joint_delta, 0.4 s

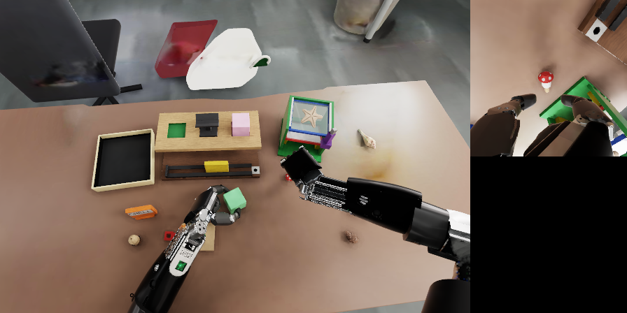R joints -58 -62 61 -104 47 39 32, 380 -218 58, 37 -17 -91, 86 44 27, 33, tips 15 22 149, 1 76 146, -6 34 79, -21 38 75, -39 42 75. L joints -25 4 -29 -97 -40 41 -13, 330 -40 27, 28 -71 -65, 93 36 0, 44, tips -45 11 141, -33 77 137, -20 31 71, -5 35 68, 12 40 69. Camera 134 -23 667, 46 -6 -89, -12 -99 0

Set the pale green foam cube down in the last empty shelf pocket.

R500500500500500500500506t500501500i500500500m500500500 L488541497418504539443456l500500500
